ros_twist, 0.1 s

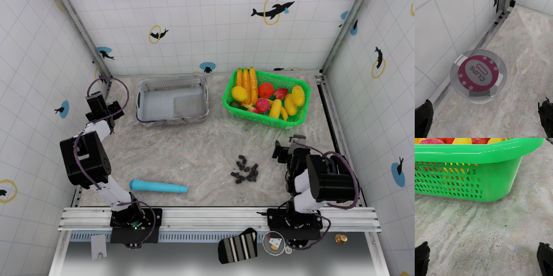R 300 -318 48, 92 -5 -40, -9 -99 -8, 92. L 440 483 120, 69 40 -60, 50 -87 0, 92. Camera -176 -29 971, 48 5 -87, 2 -100 -5

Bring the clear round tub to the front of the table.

right_twist: {linear: {x: 0.000, y: 0.000, z: 0.000}, angular: {x: 0.00, y: 0.00, z: 0.00}}
right_gripper: {position: 0.092}
left_twist: {linear: {x: 0.000, y: 0.000, z: 0.000}, angular: {x: 0.03, y: 0.00, z: 0.02}}
left_gripper: {position: 0.092}
